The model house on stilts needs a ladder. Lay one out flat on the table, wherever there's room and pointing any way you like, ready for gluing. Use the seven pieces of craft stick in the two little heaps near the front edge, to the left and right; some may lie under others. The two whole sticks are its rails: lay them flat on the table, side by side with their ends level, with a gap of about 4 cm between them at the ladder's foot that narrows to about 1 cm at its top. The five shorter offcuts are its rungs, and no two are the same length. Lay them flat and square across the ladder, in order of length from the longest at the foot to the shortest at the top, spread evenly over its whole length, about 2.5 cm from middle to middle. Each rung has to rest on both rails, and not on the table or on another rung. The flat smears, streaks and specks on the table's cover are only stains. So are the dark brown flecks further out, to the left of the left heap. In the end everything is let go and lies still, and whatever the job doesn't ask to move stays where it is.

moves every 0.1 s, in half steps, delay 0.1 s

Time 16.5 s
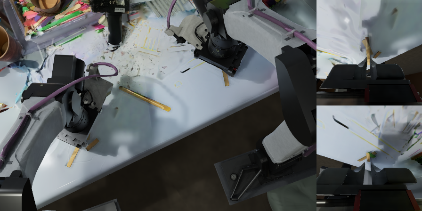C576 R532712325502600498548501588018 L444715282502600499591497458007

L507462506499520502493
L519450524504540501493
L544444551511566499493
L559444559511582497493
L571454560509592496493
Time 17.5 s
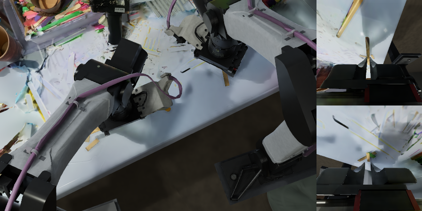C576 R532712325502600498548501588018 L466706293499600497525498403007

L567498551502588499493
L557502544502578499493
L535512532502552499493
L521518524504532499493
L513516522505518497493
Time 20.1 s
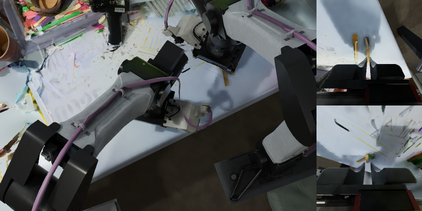C576 R531713327500600501544499590018 L478714300498600498476498403007

R496520493494496498500 L503500503
R495516495494496498500 L501498502
R497516495495496497500
R497516495495496497500
R497514495
R497510497
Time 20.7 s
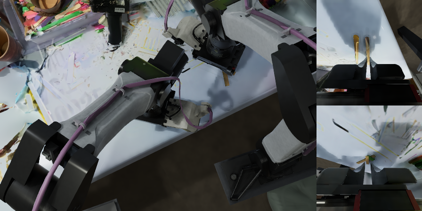C576 R531714326501600499543500590018 L478714300498600498476498403007

R496506499
R498504499
hold
hold
hold
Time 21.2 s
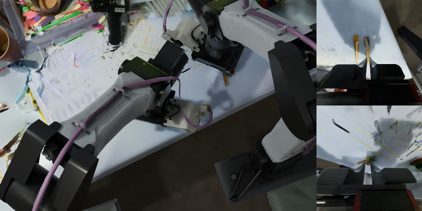C576 R531715326503600499542500591018 L478714300498600498476498403007

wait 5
R498500499499500502482 L501498502500500500514
R498500499499500502482 L501498502500500500511
R497500497499500502493 L501498502500500500508
R497500497499502502493
R497500497499502502493
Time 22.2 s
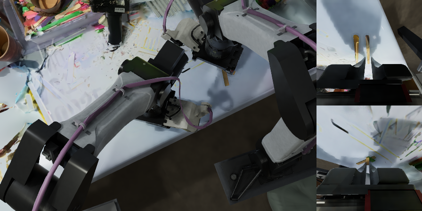C576 R531715326503600499542500591008 L478714300498600498476498403018

hold
L503484503
L503468503
L494460498501478498500
L487458494502456499500
L473454485505428497500
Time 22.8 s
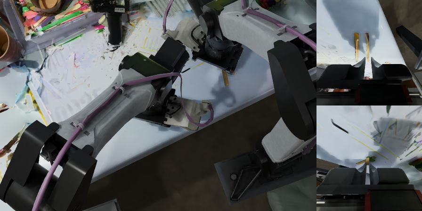C576 R531715326503600499542500591008 L478711299497600495481495402018

L460450479509406496500
R499486498 L449450472509392496500
R499470498 L444460462507386498500
R478454490499522502493 L438474453502384499500
R455438490503542503493 L436484446498384499500
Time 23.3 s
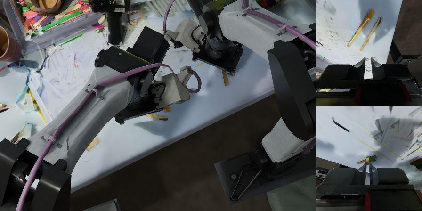C576 R531714324504600495543503590008 L468703295500600499542499409018

R417434486510572503493 L436488444498384499500
R397438475512596503493 L441490443500384500500
R386450463510612503493 L441494441500384500500
R383460459508622502493 L441498443498386499500
R379472456504626501493 L443504443498386499500
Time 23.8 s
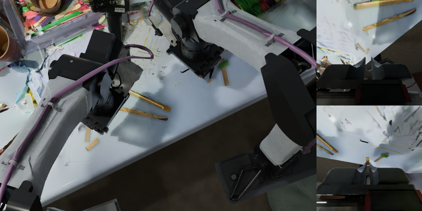C576 R512706317502600498578500562008 L455701287500600500591500460018

R378480453502628501493 L445510444498386499500
R379488456502630501493 L458512454498408499500
R379494458504630499493 L472514464498428499500
R395500468504618499493 L488512474498456499500
R409506478504604499493 L494508482500474500500
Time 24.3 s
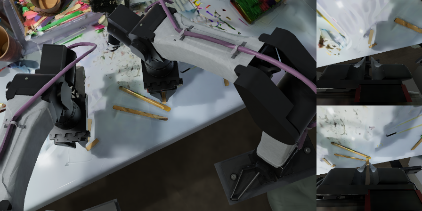C576 R489707305502600497600498499008 L446702279501600498599500513018

R443510497506574502493 L497504489502486501500
R464516511506548502493 L497504489502490501500
R484512514506528502493 L497504489502492501500
R497514510504518499493 L497504489502492499500
R502506507502512499493 L498502491
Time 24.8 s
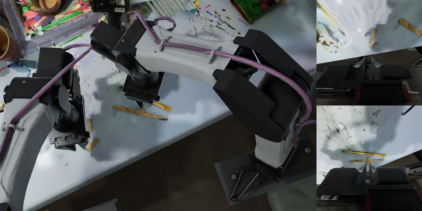C576 R482711304501600498595499470008 L446702278501600498598500518018

R505502505503508497493 L499502496
R504498507502506499493
R504498507502506499493
R504498507502506499493
R504498507505506497493
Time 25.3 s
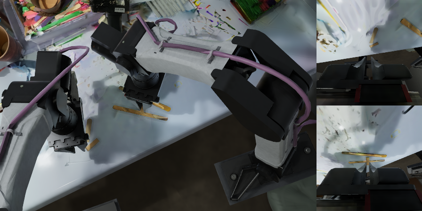C576 R482712304501600497595498469008 L446703278501600499598500519018

R504498507504504499493
R504498507
R505498505
R502496507
R501496504
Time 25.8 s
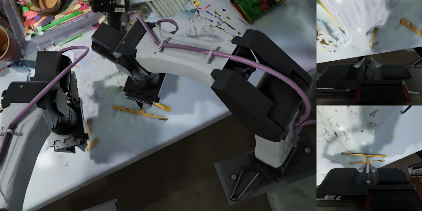C576 R482712304502600498594498467008 L446703278501600499598499519018

R499494504
R499494502
R499494502
R498494501
R498494501
R498494499
R498496499
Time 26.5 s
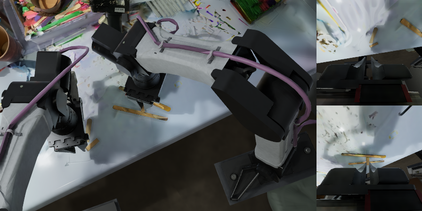C576 R483712304502600499594498467008 L446703278501600499598499519018

hold
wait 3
R487502493499498498493
R475504485499496498493
R476508488
R481512493
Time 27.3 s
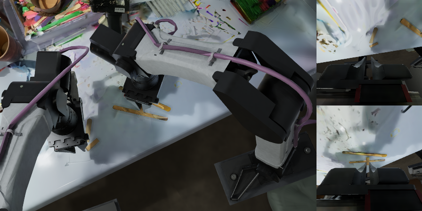C576 R481711303500600500595499469008 L446703278501600499598499519018

R490516497
R492514500
R492516500
R492520500
R492520500
R494518498
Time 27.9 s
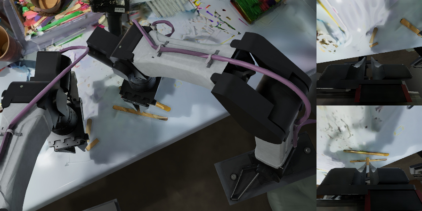C576 R480711303500600500595500468008 L446703278501600499598499519018

R497516497
R495516497
R495516497
R497516497
R496512499
R493504502
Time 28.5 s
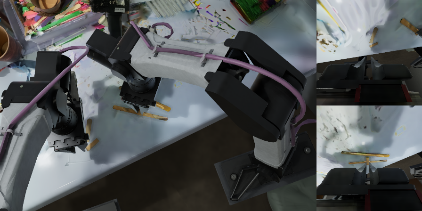C576 R481714302503600498595497468008 L446703278501600499598499519018

R493498502
R493498502
R496498501
hold
hold
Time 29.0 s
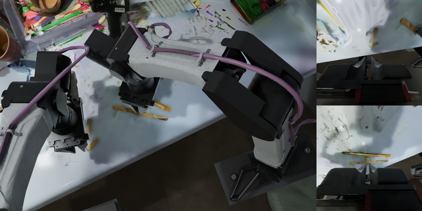C576 R479714302502600499595497468008 L446703278501600499598499519018

hold
hold
R500500500500500500514
R499500502500500500511
R500500500500500500508
hold
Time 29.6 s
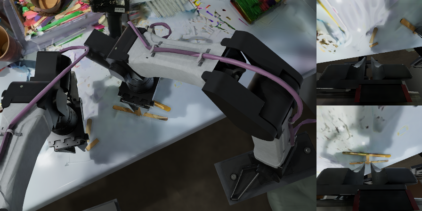C576 R479714302502600499595497468018 L446703278501600499598499519018

hold
hold
R502484501 L503502505500486500513
R502470501 L508504508500472500513
R521456514501512502500 L515514514498444499528
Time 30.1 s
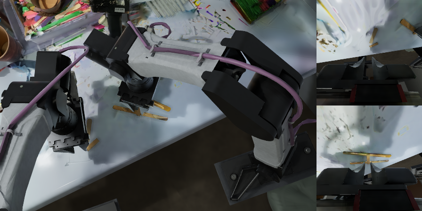C576 R479713303502600499595497468018 L446703278501600500597499524031

R543446524501524502500 L520524518498422499521
R578444541501540502500 L521530514496418501511
R607448555501552502500 L519530507492422500500
R628468557500558500506 L514532504492446500500
R631482553498558499506 L508538500494468500500
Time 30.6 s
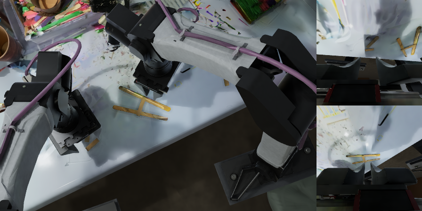C576 R490705310501600499586499449019 L449706281501600502581498559051

R632494549498556499506 L505536495494484500500
R632500547498554499500 L502530492494492500500
R629506544498554499500 L502520494494496500500
R627512544498552499500 L502514494494496500500
R606518536500544500500 L502510494494498500500
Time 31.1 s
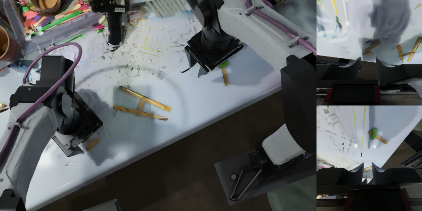C576 R517704324501600498557498418026 L450711282501600502575498567051

R588522527500534500500 L502510494
R552528508498518499500 L502510494
R529534493498506499500 L502508494
R513536483 L501506496
R514532479492498498500
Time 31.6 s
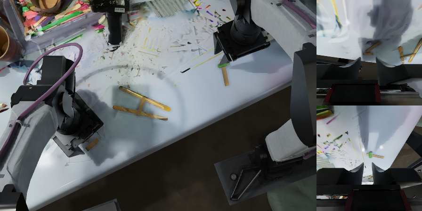C576 R528709330500600501539501408026 L450712281501600500574500567051

R513522481492498498500
R513516483494498498500
R512512485
R512512485
R511512482
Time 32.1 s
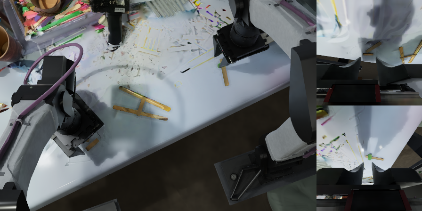C576 R529710330500600500540500408026 L450712281501600499574500568051

R513512483
R509508488
R505502495
hold
hold
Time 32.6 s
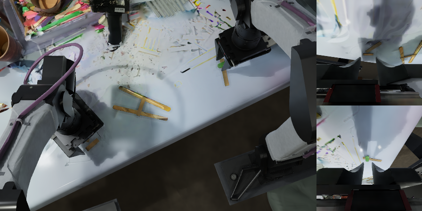C576 R530712328501600498540498408026 L450712281501600499574500568051

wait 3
L500510500
L500518500
L500522500
L499520498
L499512498
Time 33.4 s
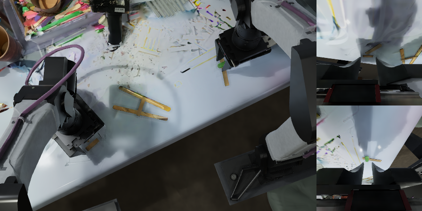C576 R530712328501600498540498409026 L450714281501600499574500568051

L499508498
L501504498
L500504500
hold
hold
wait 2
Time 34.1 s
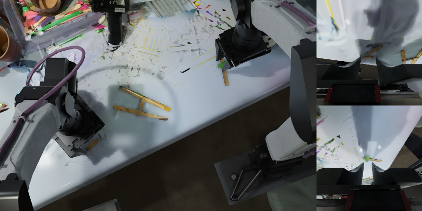C576 R530712328501600498540498409026 L450715281501600499574500568051

L501502498500502500488
L501502498500502500488
L499502498500502500489
L497502497500500500495
L497502497500500500493
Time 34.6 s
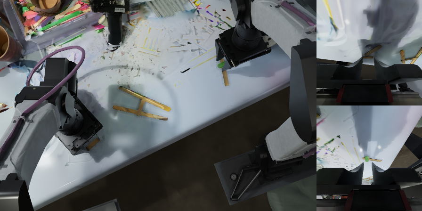C576 R530712328501600498540498409026 L450715282502600499574499568036

L499502496
L497502495499502502466
L497502495499502502466
L497488495499502502467
L497472495
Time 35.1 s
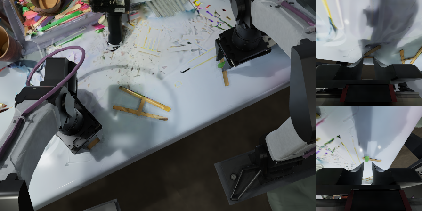C576 R530712328501600498540498409026 L451715282502600500574499568034

L519452513501490502490
L546434539506478502490
L588430583515462500490
L615436603515446500490
L634460604509436498490
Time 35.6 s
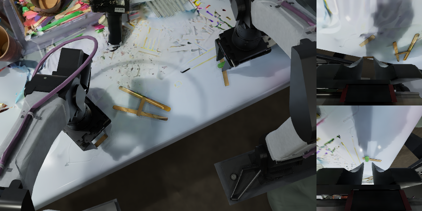C576 R530712328501600498540498409026 L461707286500600498567502574034

L639476599506430500490
L620494586504434499490
L602502575505438497490
L560510553505454497490
L534514536505470497490
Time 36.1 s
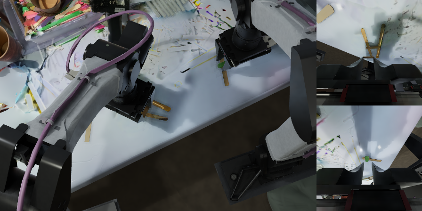C576 R530712328501600498540498409026 L482708298499600497543503590034

L520510528507484496490
L513508520505492497490
L510504509
L507502504
L507500504
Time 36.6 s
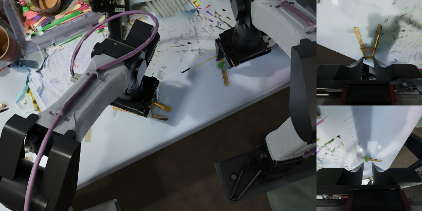C576 R530712328501600498540498409026 L484711301500600499534501594034

L507500504
L507500504
L507498504
L505498505
L505496505
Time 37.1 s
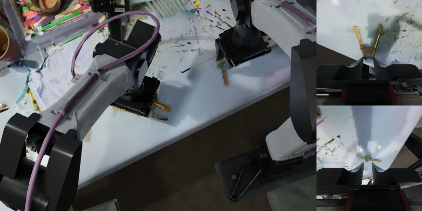C576 R530712328501600498540498409026 L485711301500600499534501594034

L505496505
L505494505
L503494505
L502494507
L503496505
L503496505
L501496502
L501498502
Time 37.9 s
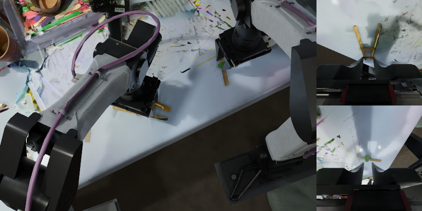C576 R530712328501600498540498409026 L485711302500600499534501594034

hold
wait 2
R499504504500502500500 L500504500
R498508508500504500500 L498512499
R498514508 L499514498
R498520508 L496518493
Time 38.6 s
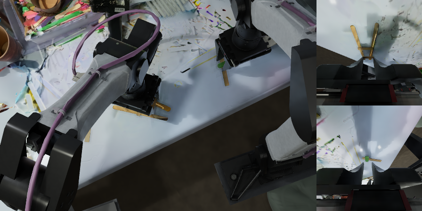C576 R530712329500600499540499409026 L486711303501600501534498594034

R499524504 L493516488
R501528498496504501500 L493516486
R501526496494504500500 L494514484
R499522496494504500500 L492514483
R497518497494504498500 L492514483
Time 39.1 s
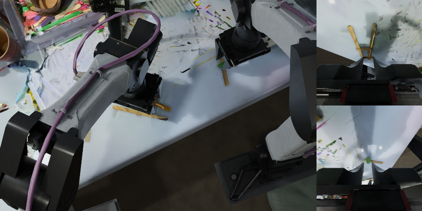C576 R530713329500600500540500408026 L486711304501600502534498594034

R497516497496504499500 L492514483494502500490
R497516497 L493512486
R497516497 L495510488
R499512498 L496506493
R498508499 L497502495
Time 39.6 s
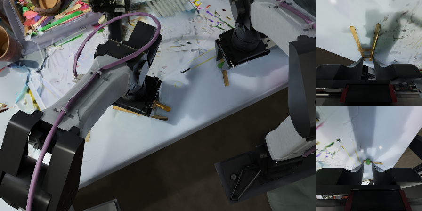C576 R530715329500600499538499408026 L485713302501600500534500594034

R498504499
hold
hold
L496502501
L494502500500498500490
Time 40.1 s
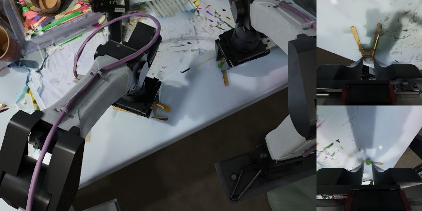C576 R530715329500600499538499407026 L485713301501600499535501594034

L493502502
L495500503
R500504500498500499474 L497500503502498501514
R500504500498500499474 L497500503502498501510
R501504502500500500489 L497498503502498501508
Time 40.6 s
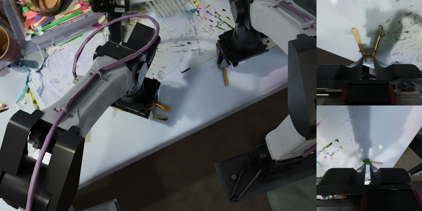C576 R530715329500600498538498407010 L485714301501600499535501594044

R501504502500500500490 L497498503
R501504502500500500490 L497498503
R499504502500498500490 L497498503
L499482502
R499504502 L499468502
R499488502 L485454500502516501500
R499474502 L474440504507536498500
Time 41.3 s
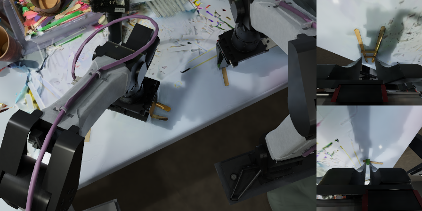C576 R530715329500600498538498407010 L483713299499600495535505593043

R481456487500484500490 L453434506512562495492
R460438479502468501490 L434436499512582495492
R427432464510448503490 L420450489510594494491
R403430452513434506490 L413464483509602496494
R391442436511428507490 L408478472507606498492
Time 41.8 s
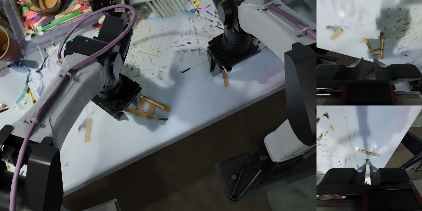C576 R521709320502600494557494418010 L469705298501600499570500572031

R388456429511428507490 L404490462502608501495
R389470427509428506490 L404498462502610501500
R388478425507428506490 L403504466502610501500
R405490438505438505490 L418508474504600499500
R423506448503446503490 L432510482506588500500
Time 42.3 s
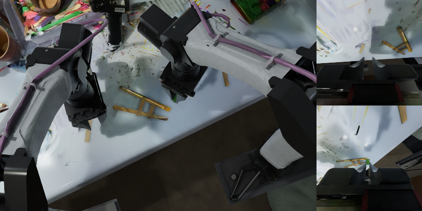C576 R500706305503600497587496451010 L452707291502600496597499526026

R453514473503466503490 L459516491506562500500
R470516494505480505490 L478520498504538501500
R486512505503490505490 L491518502504522501500
R496512501501492502490 L496516501502512501500
R503508497500492500490 L496510499499508502500
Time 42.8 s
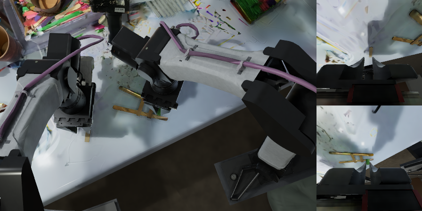C576 R492711300502600498594498465010 L446711290502600498600498496026

R503502497500492500490 L498504499
R501498498500492500490
R501498498500494500490
R501496498501494502490
R500496500501494502490
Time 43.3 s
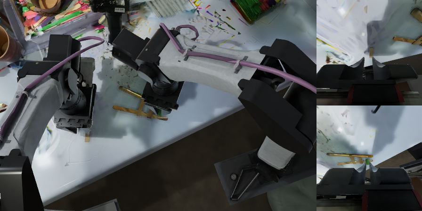C576 R492712300502600498594497466010 L445711290501600499600498494026

R500496500501494502490
R498494499
R498494499
R498494499
R498494499
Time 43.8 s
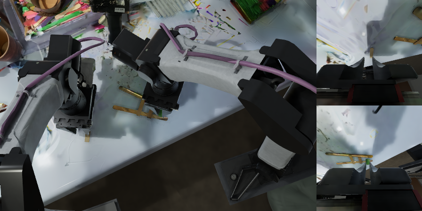C576 R493712300502600498595497468010 L445712289501600498600499493026

R498494499
R498496499
R498496501
hold
hold
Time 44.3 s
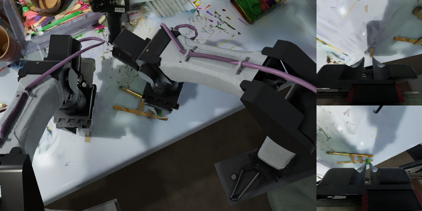C576 R492711300502600499595498468010 L445712289501600498600499493026

hold
R497504497 L512490503
R495512497 L523480506501502498500
R497514495 L521486508
R501516496 L513496512
R503512497 L508502510
R502510499 L507504506
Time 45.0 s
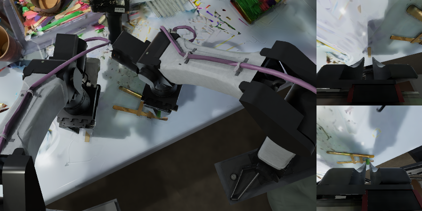C576 R491712300500600500595500469010 L447711289501600497600499491026

R503510497 L507502506
R503510497 L507500504
R503508497 L508500502
R502508499 L508500502
R502508499 L505500503
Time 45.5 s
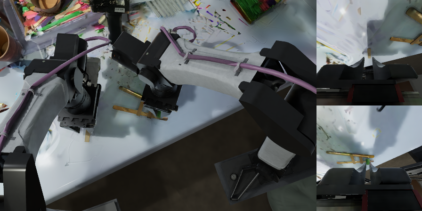C576 R491713300500600500595500469010 L447712290501600498600499491026

R502508499
R502508499
R502506499
R502504501
hold
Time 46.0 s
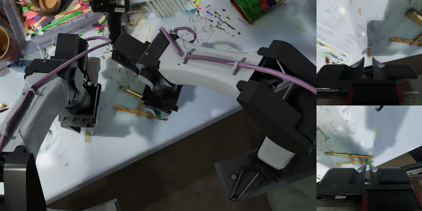C576 R492713300501600499595499469010 L448712290501600498600499492026

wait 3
R501502502
R503504503500502500490
R503502503
R504502501
R502500501500500500514
